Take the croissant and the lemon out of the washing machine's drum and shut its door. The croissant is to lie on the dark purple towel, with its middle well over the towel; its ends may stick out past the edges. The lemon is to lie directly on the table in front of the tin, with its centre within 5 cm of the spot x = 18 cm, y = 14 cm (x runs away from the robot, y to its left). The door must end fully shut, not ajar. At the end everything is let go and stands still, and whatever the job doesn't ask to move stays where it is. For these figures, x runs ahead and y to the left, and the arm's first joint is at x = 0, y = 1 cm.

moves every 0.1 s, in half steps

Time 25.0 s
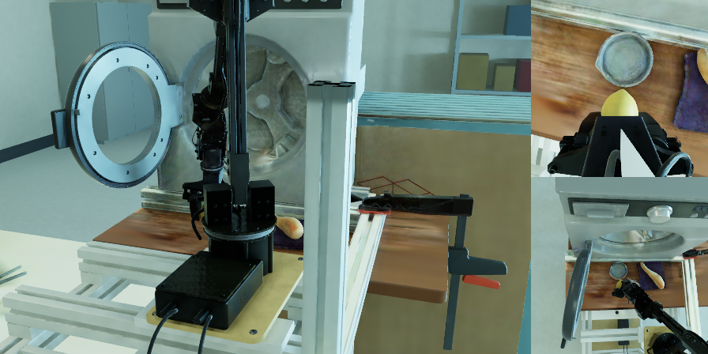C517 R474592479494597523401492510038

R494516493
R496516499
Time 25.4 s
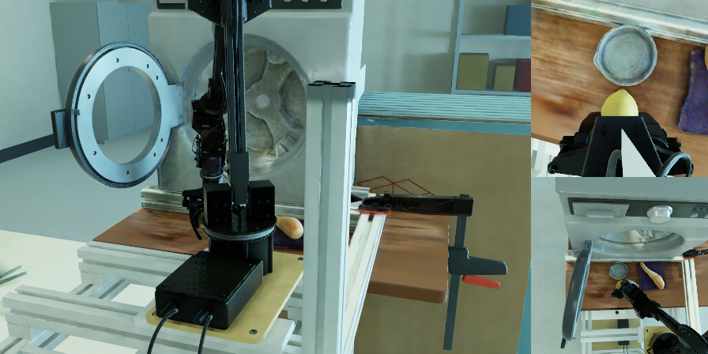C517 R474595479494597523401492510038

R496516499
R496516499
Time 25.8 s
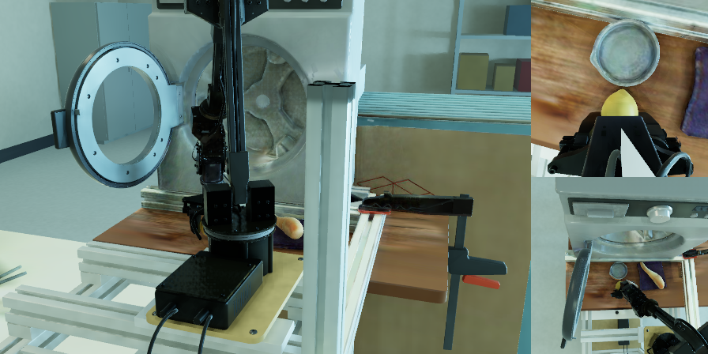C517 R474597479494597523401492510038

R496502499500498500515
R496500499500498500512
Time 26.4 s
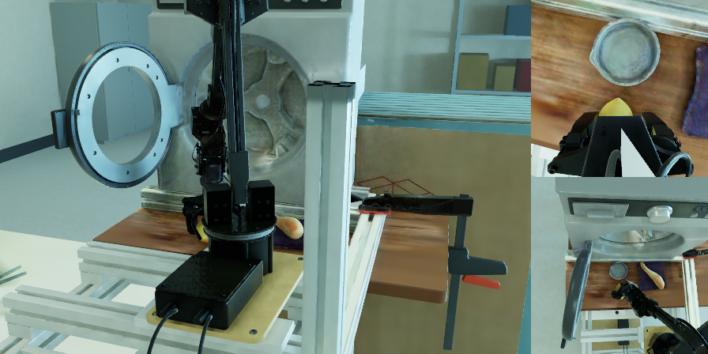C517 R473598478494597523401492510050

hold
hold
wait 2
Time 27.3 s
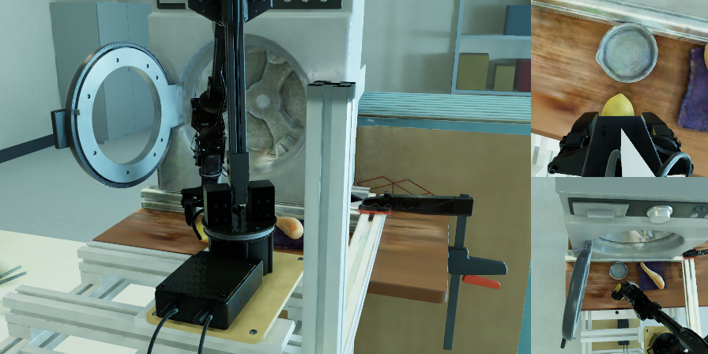C517 R473592477494597523401492509050

R495408485502494500500
R478396490504482501492
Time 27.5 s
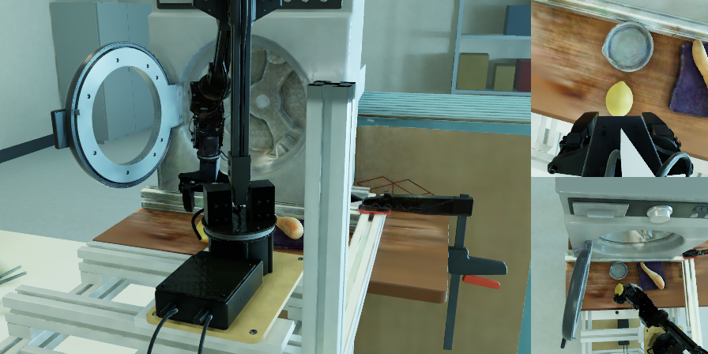C517 R473583474494598520400493506049

R462394495506472499492
R451388502508466498488
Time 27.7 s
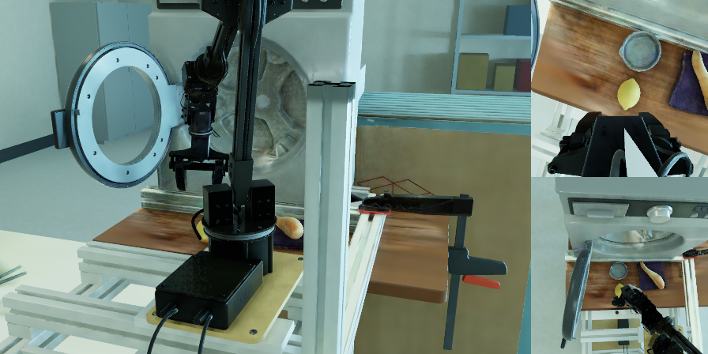C517 R468573473492598520400493496042

R451390502508464500492
R453392499508464498488
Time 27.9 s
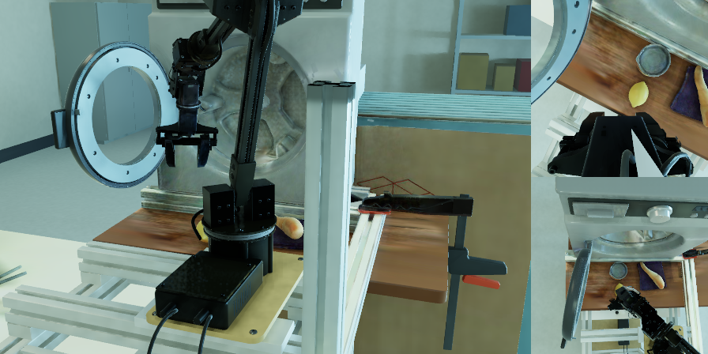C517 R465565474490597521401493486036

R455392499506466499491
R454392497506466499488
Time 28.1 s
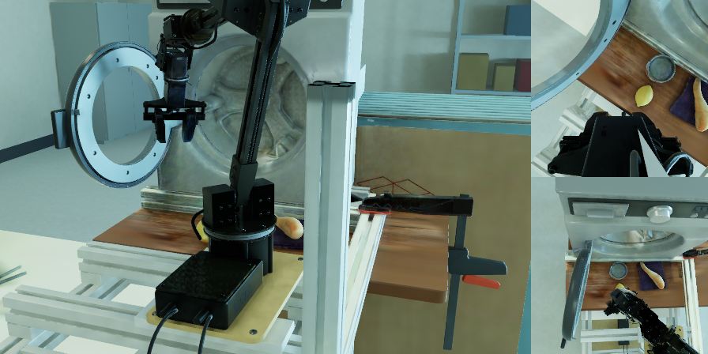C517 R459552473488597521405494471027

R454392497506466499491
R454392495506464499488
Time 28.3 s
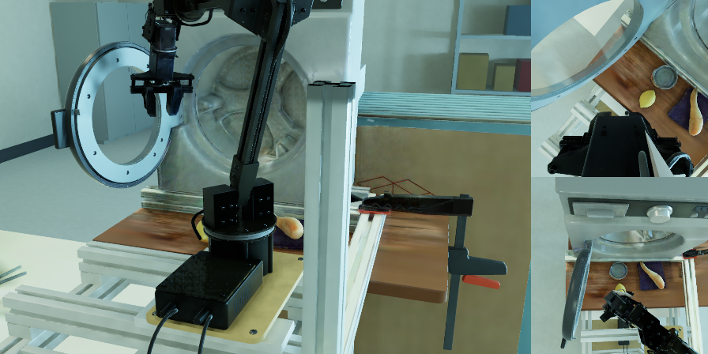C517 R454540472485597521409495459019

R454392497504466499492
R454396497504466497491
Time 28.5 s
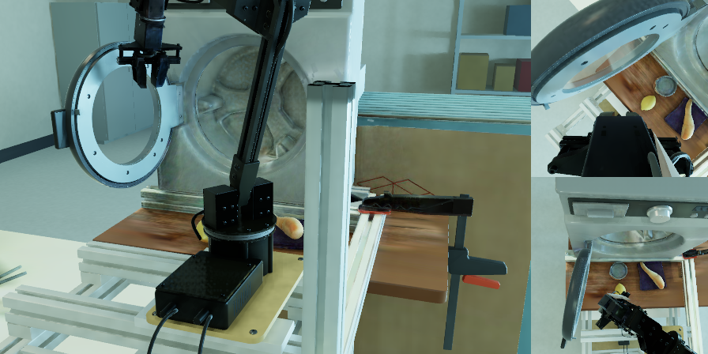C517 R450529472483596521415496448012

R453398497504468497494
R438412508504470499490
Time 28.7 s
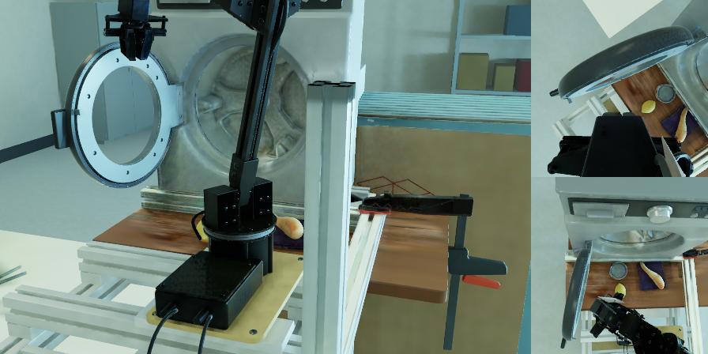C517 R445519472481596520421497439004

R425426521507470503493
R424462530507480503500
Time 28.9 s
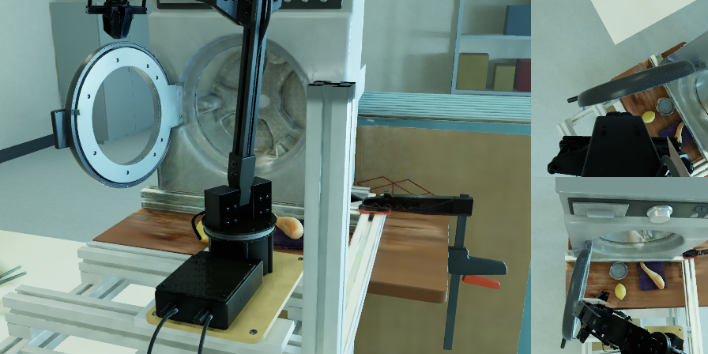C517 R437512475478595521427498431000

R430488535505490503500
R435500534503492504500
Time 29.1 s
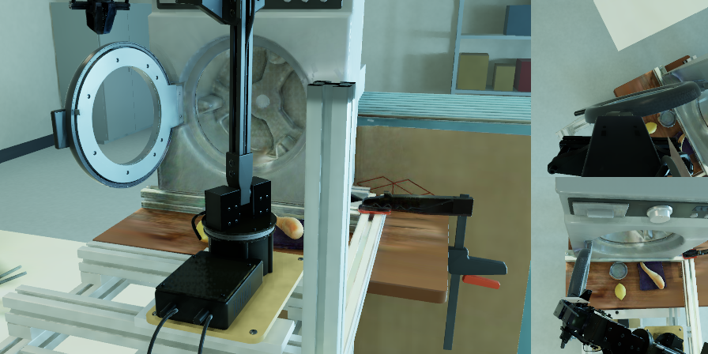C517 R430511478476595521430498429000

R462500522
R473518516500496498500
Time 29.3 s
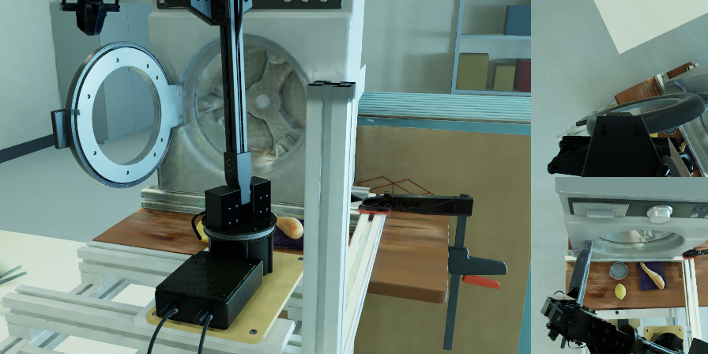C517 R426512480475595521431498428000

R474530513
R472534514497496496500
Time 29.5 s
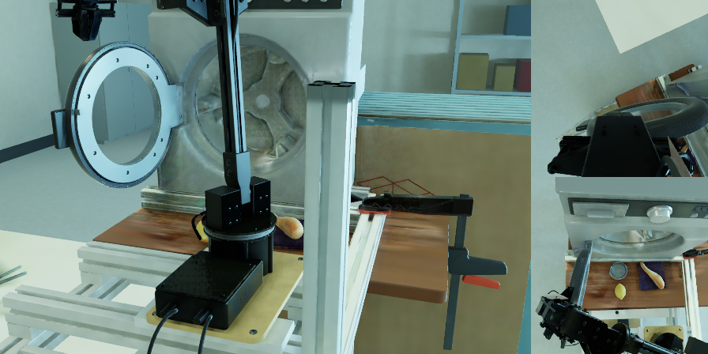C517 R424515481476595520431498427000

R478528513
R487516509
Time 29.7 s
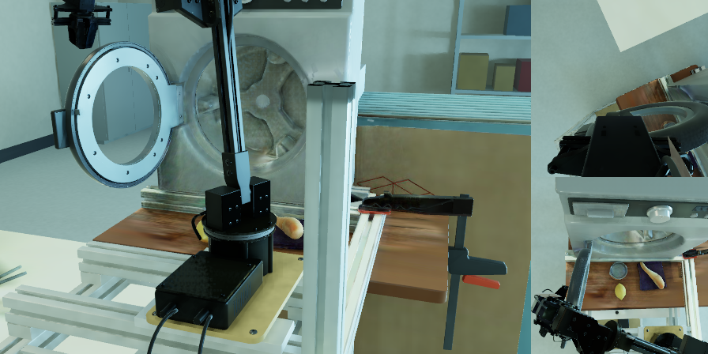C517 R422518483477595519432498427000

R496514501500498498500
R500516500500498498500
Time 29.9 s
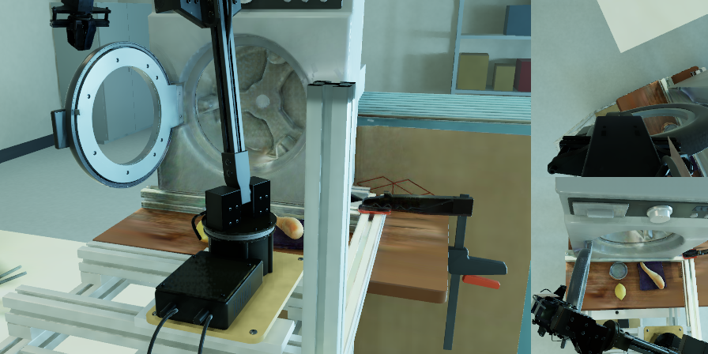C517 R421519483477595519432498427000

R500518500497500496500
R502516500
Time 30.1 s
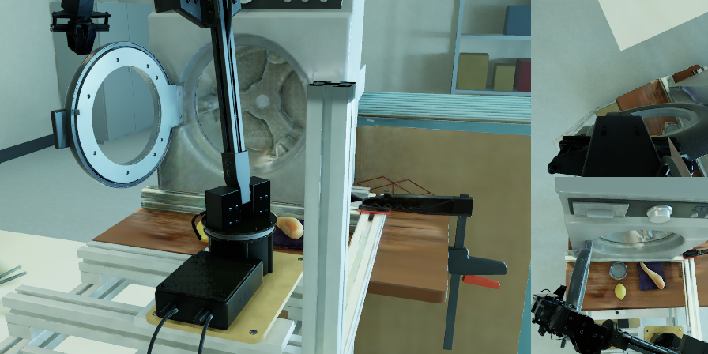C517 R421520483477596518432498427000

R502514500
R502514500498500498500
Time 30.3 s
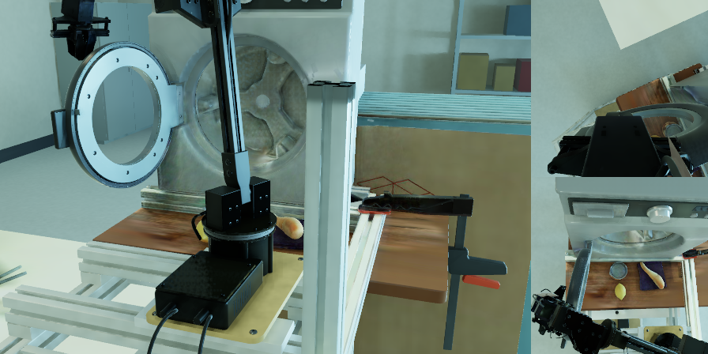C517 R421522483478596518432498427000

R502514500497500496500
R502510500
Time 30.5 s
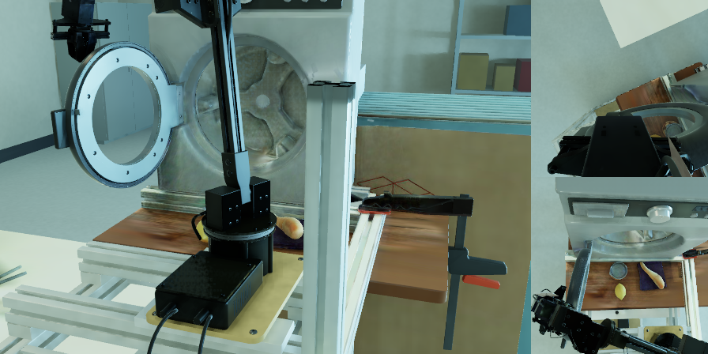C517 R421523483479596517432498427000

R502506500
hold
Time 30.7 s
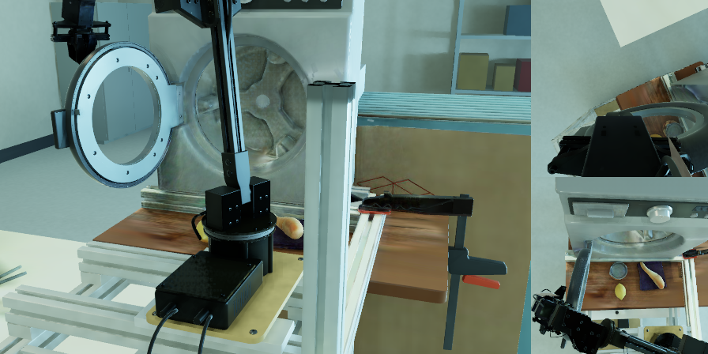C517 R421524483479596517432498427000

hold
hold
R520500488
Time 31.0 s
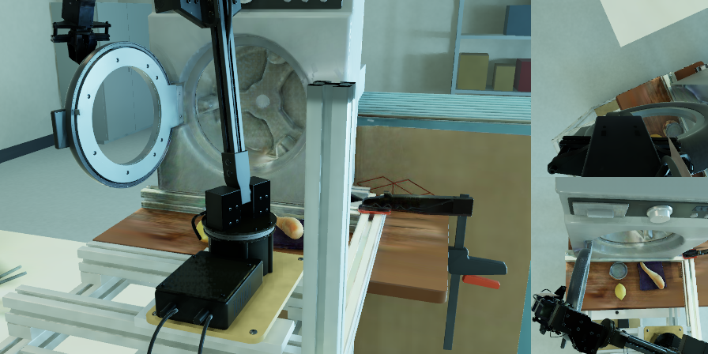C517 R422524482480597516432498427000

R540500474
R556496466502504502500
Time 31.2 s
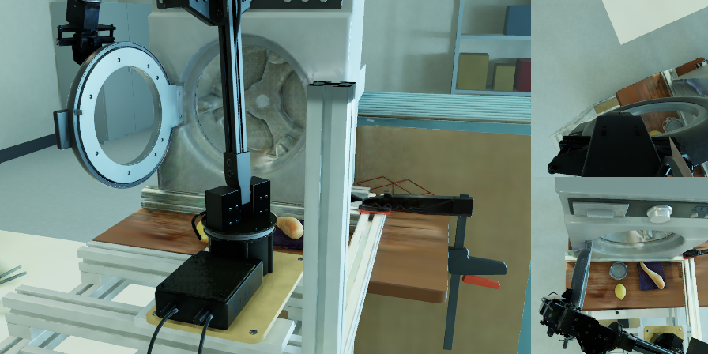C517 R424525480480597516433498426000

R569492466503508504500
R569494468503510504500
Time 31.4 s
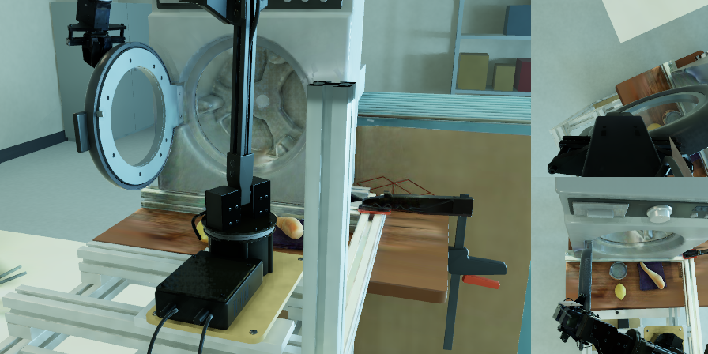C517 R431524475479596518432499427000

R575496477505516505500
R576496482510518508500
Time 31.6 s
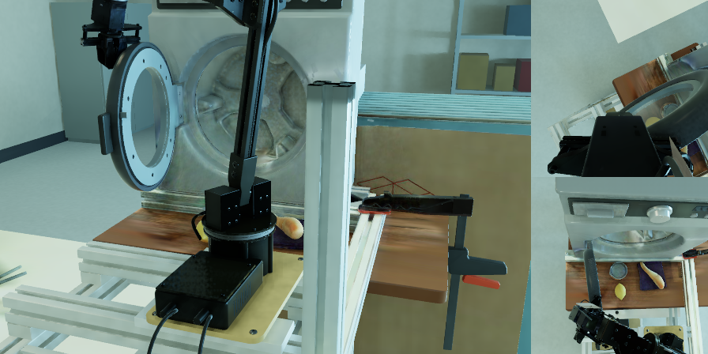C517 R438524472478595521429499429000

R578496484510520510500
R551496492506514507500
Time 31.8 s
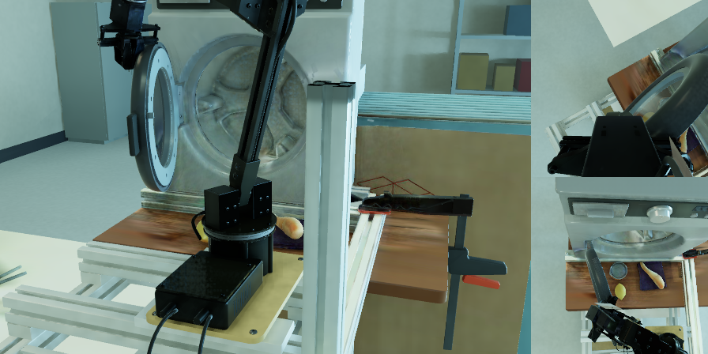C517 R443524471476594524426499432000

R553498499507518505500
R568498502510526508500
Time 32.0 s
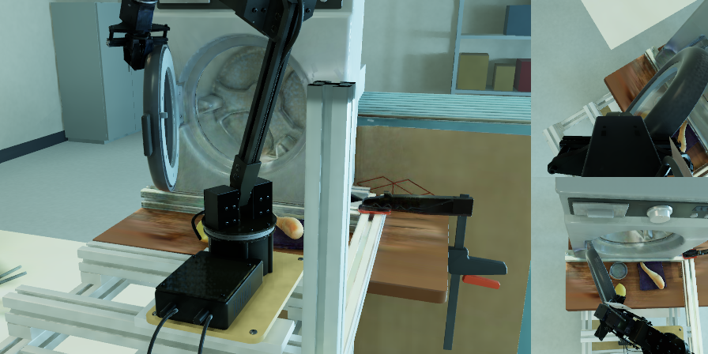C517 R449524471475593529422499437000

R567500501507526507500
R569496506511528506500
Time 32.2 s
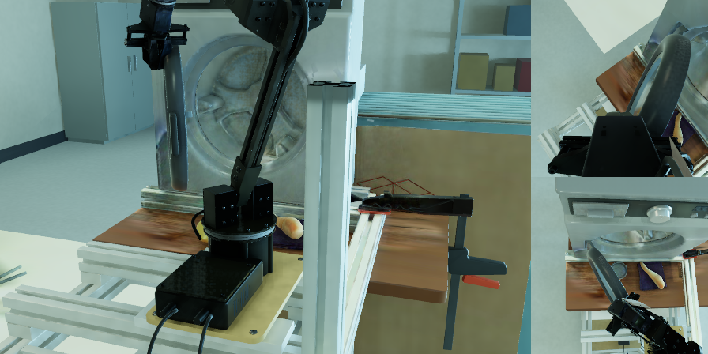C517 R454524471476592532418499442000

R574496511514534507500
R555498509507526507500
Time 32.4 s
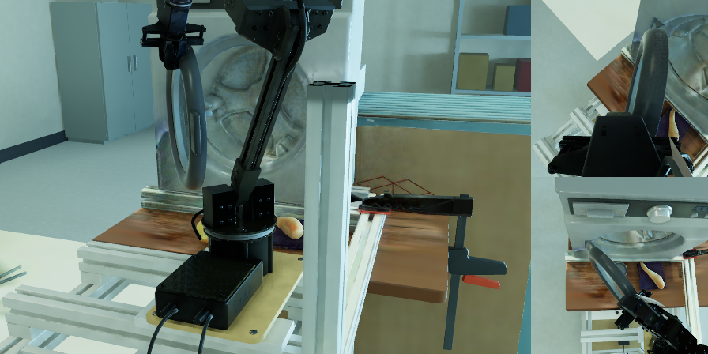C517 R461524472478589540412499453000

R554498514509526504500
R561496520511532506500
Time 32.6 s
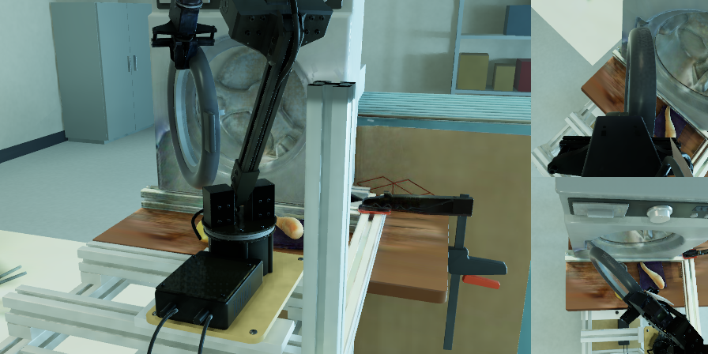C517 R464524473479588543410499457000

R573496528513538505500
R574496532513540505500
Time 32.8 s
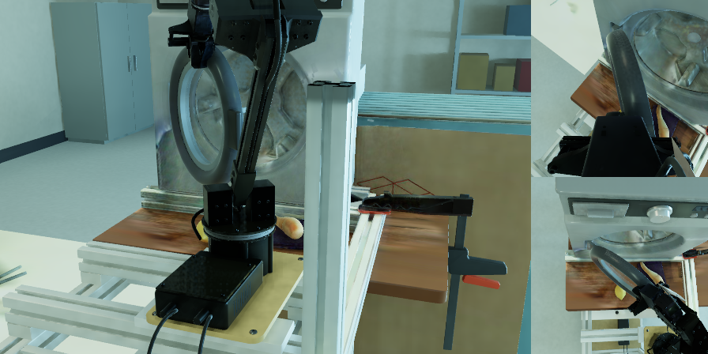C517 R473523476484585551404499471000

R571496539515538503500
R570496543515536503500
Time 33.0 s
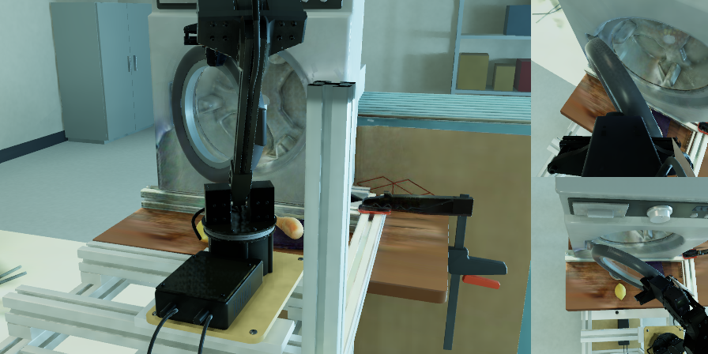C517 R477523479488582556402499480000

R549498529509526502500
R544500534506520501500
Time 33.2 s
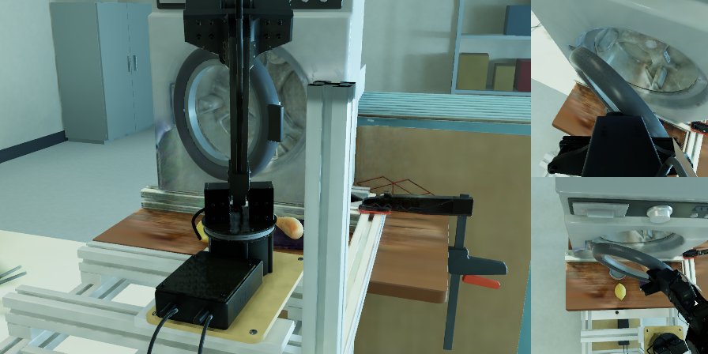C517 R482522483493580560401499489000

R546498544508518500500
R546498544509518502500
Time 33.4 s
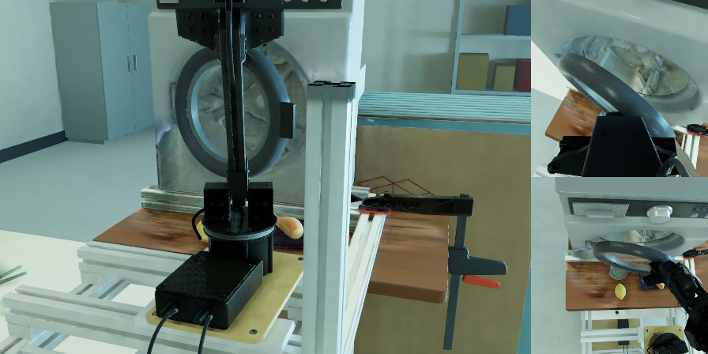C517 R487523488496578562400499496000

R536496538504512501500
R527494533502508500500
